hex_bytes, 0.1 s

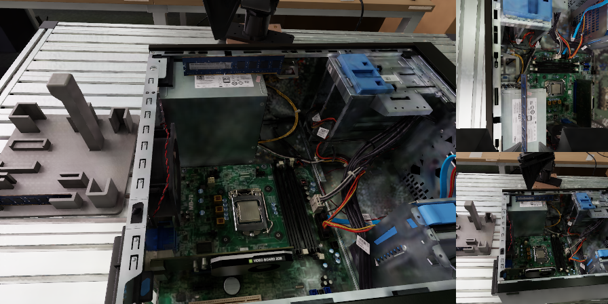R -5 161 312, 33 91 -25, 10 -29 -95, 21. Camera 388, 4 79 61, 100 -5 0

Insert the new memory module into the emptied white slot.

800800800800800800B56
